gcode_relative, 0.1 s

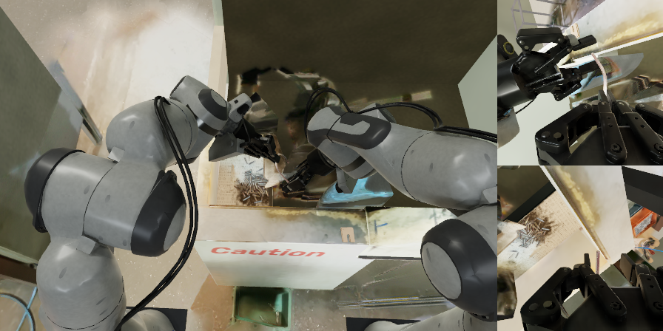R 414 -55 359, -18 56 -80, -78 41 47, 46. L 480 -10 391, -22 -73 -64, 18 62 -77, 5. Camera -6 34 1321, 44 3 -90, 5 -100 -1

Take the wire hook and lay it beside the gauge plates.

T1 G91 G1 X0.2 Y0.4 Z0.1 A0.0 B0.0 C0.0 S45.7
T2 G91 G1 X0.0 Y0.0 Z0.0 A0.0 B0.0 C0.0 S0.3
